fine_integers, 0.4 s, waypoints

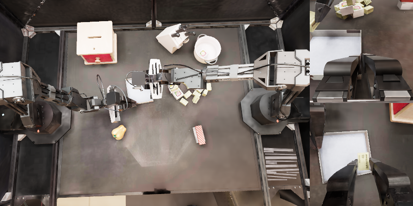R 137 53 76, 22 56 -80, 96 2 28, 19. L 54 95 27, 10 -90 -43, -99 -11 1, 1. Camera -146 15 917, 22 -1 -98, -4 -100 0
13709,5325,7626,-18618,-20680,-8714,1866,5355,9536,2746,16282,-14443,10250,65

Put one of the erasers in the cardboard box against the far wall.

13755,8308,6483,-17429,-21187,-9138,488,5375,9594,2679,16272,-14401,10266,0
